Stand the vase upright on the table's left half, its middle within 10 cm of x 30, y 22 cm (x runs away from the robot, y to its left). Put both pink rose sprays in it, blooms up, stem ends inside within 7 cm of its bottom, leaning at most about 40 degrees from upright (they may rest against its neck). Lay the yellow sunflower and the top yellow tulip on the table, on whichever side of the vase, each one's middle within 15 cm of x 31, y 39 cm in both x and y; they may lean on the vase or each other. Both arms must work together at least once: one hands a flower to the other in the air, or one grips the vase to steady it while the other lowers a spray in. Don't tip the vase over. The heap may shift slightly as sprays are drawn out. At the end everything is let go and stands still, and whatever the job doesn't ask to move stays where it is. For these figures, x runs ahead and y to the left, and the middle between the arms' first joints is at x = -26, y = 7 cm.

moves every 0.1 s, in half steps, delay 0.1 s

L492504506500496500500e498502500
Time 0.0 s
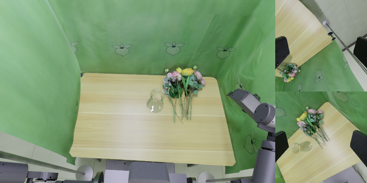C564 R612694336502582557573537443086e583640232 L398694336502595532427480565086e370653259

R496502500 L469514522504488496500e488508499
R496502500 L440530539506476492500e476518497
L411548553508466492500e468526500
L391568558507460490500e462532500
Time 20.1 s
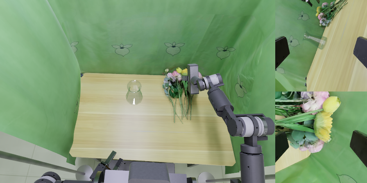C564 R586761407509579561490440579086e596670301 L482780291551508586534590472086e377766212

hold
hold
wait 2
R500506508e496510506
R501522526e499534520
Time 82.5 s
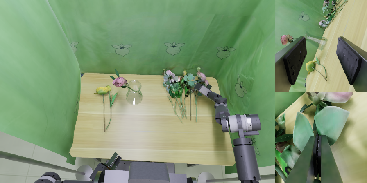C564 R615806405495580560583537458000e601698312 L482780291552507585534590472039e377766212

hold
R502500498e500498500
R506500496498502496500e500494500
R512498491498506492500e498486498
R515496485497510488500e498478496
R517492481495512486500e498472496
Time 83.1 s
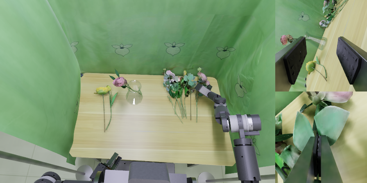C564 R617805403501581559583533454000e600696311 L482780291552507585534590472039e377766212

R515486479495510484500e498468494
R513478477497510482500e498464492
R509470476499510480500e497460490
R505460478501510478500e497458488
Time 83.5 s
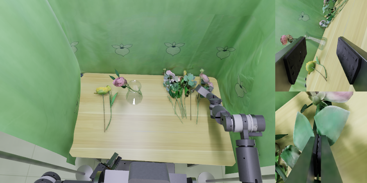C564 R621802398516581556581521446000e600689310 L482780291552507585534590472039e377766212

R497448482503504476500e497458486
R491438484505506478500e497458484
R483428489509502478500e499456484
R476418493513500479500e501458482
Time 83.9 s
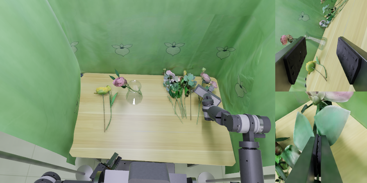C564 R620790394533575557581509442000e600680307 L482780291552507585534590472039e377766212

R472410499515498479500e501460482
R466408502515496481500e501464482
R464408502517496483500e501466482
R466410502519496487500e501470482
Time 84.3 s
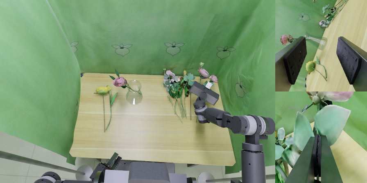C564 R614771394542562566583503444000e600672303 L482780291552507585534590472039e377766212

R466418502517496489500e501474484
R472432501514496491500e501480488
R480450501510496493500e501486490
R488470501506498496500e500492496
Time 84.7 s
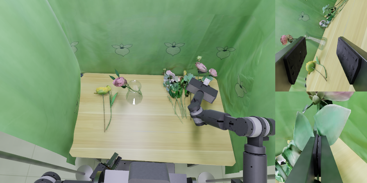C564 R607754395545550574585503447000e600667300 L482780291552507585534590472039e377766212

R496490498e500498498
hold
hold
hold
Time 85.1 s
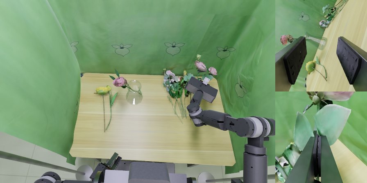C564 R606752394545548575585502447000e600666300 L482780291552507585534590472039e377766212

hold
R490496507504498500500e498502502
R467482526512494501500e490510505
R438466545522490505500e482516509
R407448559532486508500e475524513
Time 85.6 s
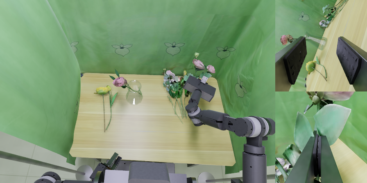C564 R601749398542544580587507450000e599667301 L482780291552507585534590472039e377766212

R377434564539480512500e469532516
R355422559545476516500e465536516
R340412548549472522500e461540514
R329408531547468526500e461542512
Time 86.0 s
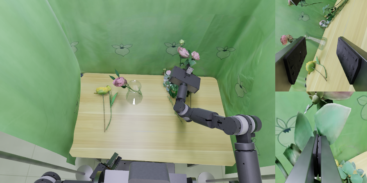C564 R573733412525519595591530470000e592674304 L482780291552507585534590472039e377766212

R332404513548468530500e460542510
R343404494546468532500e460542506
R357410479540468530500e464538504
R380420470533472528500e468534502
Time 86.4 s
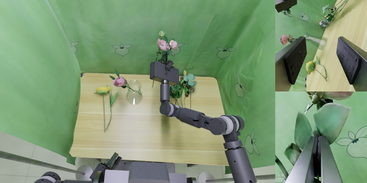C564 R538711414500486599583555508000e584683305 L482780291552507585534590472039e377766212

R406436469527476525500e474528501
R433454473519482519500e482522501
R463474482510490509500e490512501
R488492493504496504500e496504500
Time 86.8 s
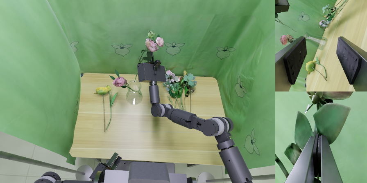C564 R520698408488467594570564531000e579689306 L482780291552507585534590472039e377766212

hold
hold
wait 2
R494520506500498496500e500512504
R481572517501488488500e499546510
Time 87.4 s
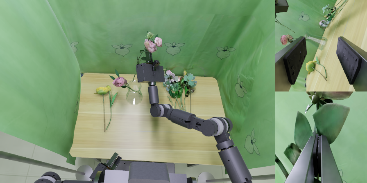C564 R519698408488466593569564533000e578691306 L482780291552507585534590472039e377766212

R463636520501476478500e497584514
R444686507498468468500e495610510
R435706483494464464500e494616500
R440688467492468468500e496600494
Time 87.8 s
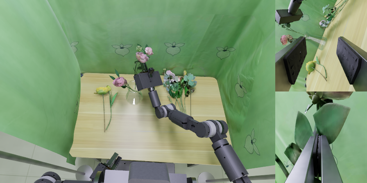C564 R509729410464470588572552547000e577707308 L482780291552507585534590472039e377766212

R463622472495480480500e498566492
R487548487498492492500e500526496
R498508498
hold
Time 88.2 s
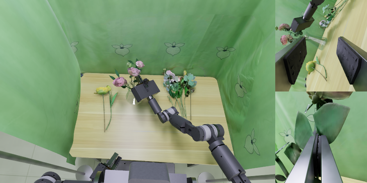C564 R503751405450479584571544554000e577720307 L482780291552507585534590472039e377766212

hold
hold
hold
R500500500500500500540
R500500500500500500540
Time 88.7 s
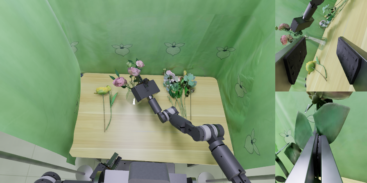C564 R503751405450479584571544554010e577720307 L482780291552507585534590472039e377766212

R500500500500500500527
R500500500500500500507
hold
hold
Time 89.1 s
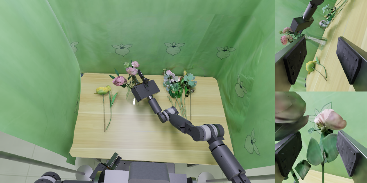C564 R503751405450479584571544554047e577720307 L482780291552507585534590472039e377766212

hold
hold
R507502490500500500505
R513502479500500500505
